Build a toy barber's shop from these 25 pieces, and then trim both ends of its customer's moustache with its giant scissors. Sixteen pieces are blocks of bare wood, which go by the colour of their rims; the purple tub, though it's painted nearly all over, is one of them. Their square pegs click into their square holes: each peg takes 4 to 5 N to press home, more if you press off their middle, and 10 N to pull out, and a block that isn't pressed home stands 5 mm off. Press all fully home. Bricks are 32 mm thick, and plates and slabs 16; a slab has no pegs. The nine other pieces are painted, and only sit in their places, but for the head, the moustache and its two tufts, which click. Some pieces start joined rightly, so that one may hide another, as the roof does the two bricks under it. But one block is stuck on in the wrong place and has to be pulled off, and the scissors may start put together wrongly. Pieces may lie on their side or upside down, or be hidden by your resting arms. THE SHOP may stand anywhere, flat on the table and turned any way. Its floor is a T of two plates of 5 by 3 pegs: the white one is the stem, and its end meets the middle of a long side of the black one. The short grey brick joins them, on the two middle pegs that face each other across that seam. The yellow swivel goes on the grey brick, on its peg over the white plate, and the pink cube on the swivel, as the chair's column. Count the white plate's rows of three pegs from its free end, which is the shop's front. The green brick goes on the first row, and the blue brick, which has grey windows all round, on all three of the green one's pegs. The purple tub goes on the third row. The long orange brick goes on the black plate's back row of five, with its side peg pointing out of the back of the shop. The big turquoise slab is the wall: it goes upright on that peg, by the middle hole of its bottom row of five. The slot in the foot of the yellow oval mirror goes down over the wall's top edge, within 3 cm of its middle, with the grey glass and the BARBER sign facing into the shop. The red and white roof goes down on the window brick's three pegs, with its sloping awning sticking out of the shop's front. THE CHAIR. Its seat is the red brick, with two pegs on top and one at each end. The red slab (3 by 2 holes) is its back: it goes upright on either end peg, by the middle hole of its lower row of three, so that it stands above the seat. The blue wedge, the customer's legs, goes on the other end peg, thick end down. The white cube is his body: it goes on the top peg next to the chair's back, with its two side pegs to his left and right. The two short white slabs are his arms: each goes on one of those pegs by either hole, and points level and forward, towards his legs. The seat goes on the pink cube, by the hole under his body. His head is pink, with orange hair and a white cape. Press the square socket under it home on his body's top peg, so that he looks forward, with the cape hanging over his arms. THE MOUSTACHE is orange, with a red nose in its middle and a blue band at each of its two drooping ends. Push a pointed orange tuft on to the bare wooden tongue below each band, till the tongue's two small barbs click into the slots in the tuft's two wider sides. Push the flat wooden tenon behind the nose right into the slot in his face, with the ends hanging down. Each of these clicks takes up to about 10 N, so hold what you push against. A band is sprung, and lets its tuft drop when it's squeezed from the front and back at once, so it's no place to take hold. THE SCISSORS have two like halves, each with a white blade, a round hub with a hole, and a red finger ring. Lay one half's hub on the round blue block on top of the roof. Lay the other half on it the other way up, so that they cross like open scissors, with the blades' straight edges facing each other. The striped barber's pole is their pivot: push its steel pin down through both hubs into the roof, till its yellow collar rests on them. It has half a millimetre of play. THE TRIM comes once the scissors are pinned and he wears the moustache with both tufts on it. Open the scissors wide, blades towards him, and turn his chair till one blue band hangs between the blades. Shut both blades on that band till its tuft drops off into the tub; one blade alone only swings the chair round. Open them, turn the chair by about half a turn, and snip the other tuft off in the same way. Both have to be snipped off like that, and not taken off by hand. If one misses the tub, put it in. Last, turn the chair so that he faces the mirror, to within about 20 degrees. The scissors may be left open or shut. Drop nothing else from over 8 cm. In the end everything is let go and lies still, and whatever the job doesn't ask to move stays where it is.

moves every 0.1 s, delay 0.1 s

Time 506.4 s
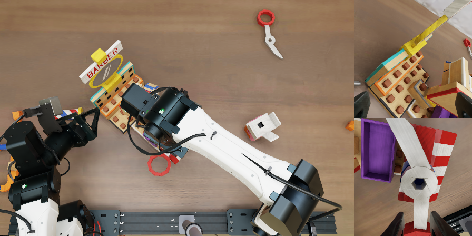C572 R499685294503600505585500447026 L446682313536547581582443497079

R504482495
R504482495
R504488496
R504493496
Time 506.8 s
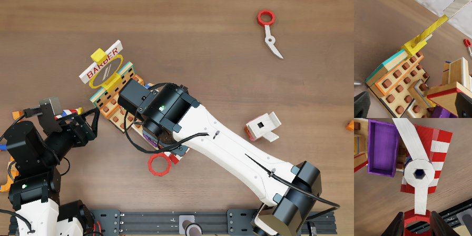C572 R499679294503600505585500447026 L446682313536547581582443497079

R504498497
R503498497
R502498498
R502498498
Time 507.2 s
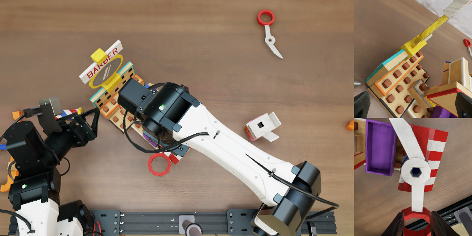C572 R499679293504600504585498447026 L446682313536547581582443497079

R501498499
R501498499
R501498499
R501498499
R501498499
R501498499
R501498499
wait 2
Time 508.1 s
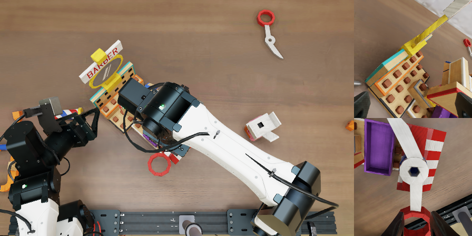C572 R500678293505600504585498447026 L446682313536547581582443497079

hold
hold
R507498513504498502524
R515498526508497503524
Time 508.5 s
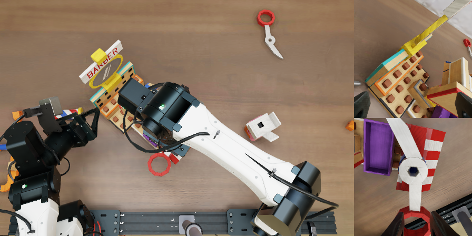C572 R500678293505600503585497447026 L446682313536547581582443497079

R514498525508497503513
R520495529510495502500
R522492531511493501500
R523492530511492500500
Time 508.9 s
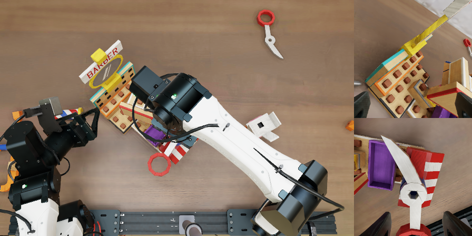C572 R505678300504600508586501448050 L446682313536547581582443497079

R528492534511492499500
R528492535512491499500
R529491536512490499500
R531490537513489499500
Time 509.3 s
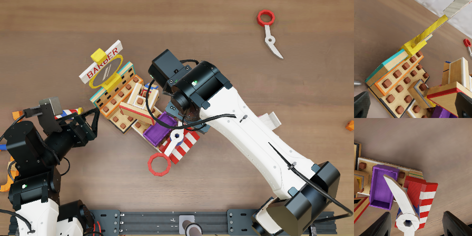C572 R513677309505599515588503452050 L446682313536547581582443497079

R530489538514489498500
R530489538514489498500
R529489539514489498500
R529489539514489497500
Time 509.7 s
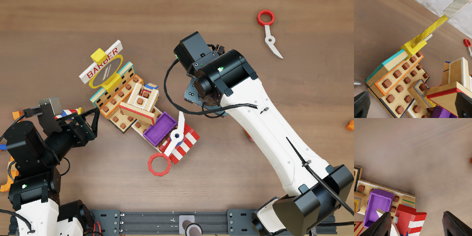C572 R522675318506597523590504457050 L446682313536547581582443497079

R529488539514489497500
R527492540513488498500
R526496542513487499500
R522499540512488500500
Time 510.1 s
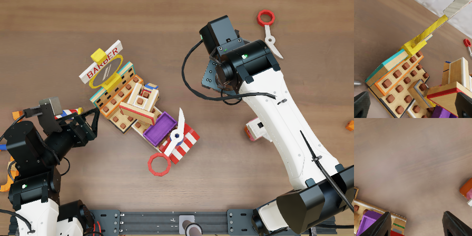C572 R533674330507594532594505465050 L446682313536547581582443497079

R520503539512488500500
R520506540512488500500
R521509541512488500500
R521513542513489499500
